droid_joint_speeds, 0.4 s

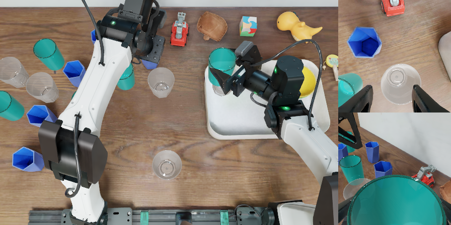R joints 7 87 45 23 -40 -13, 407 -99 232, 66 71 -25, 73 -68 2, 73. L joints -18 113 109 -59 7 1, 453 88 216, 39 -24 -89, -36 -93 10, 38. Camera 35 51 906, 32 -1 -95, -1 -100 1

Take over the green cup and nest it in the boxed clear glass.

[-0.23, 0.25, 0.08, 0.21, -0.25, 0.03, 0.35, 0.06, 0.29, 0.17, 0.09, -0.24, -0.30, 0.58]
